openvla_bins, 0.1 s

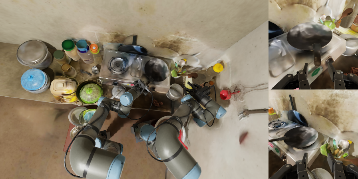R 403 -39 1019, -46 -63 62, 88 -43 21, 50. L 88 -37 1058, 48 -32 82, 69 71 -12, 51. Camera 1222, 10 -27 -96

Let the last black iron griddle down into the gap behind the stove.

128 128 128 128 128 128 147 133 125 132 128 128 128 149
